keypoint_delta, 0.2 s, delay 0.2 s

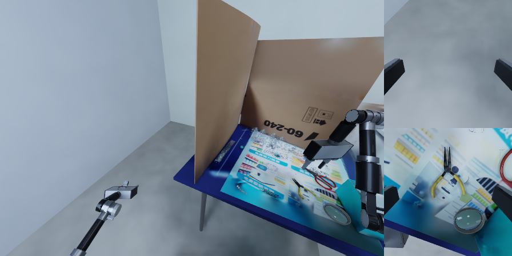R 613 511 423, -1 100 2, 100 1 7, 82. L -425 804 502, -3 67 74, 100 2 1, 82. Base. Head 0 32. Camera 674, 0 54 84, 100 0 0

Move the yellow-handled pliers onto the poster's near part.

R500500500501499500501499500 B508502505
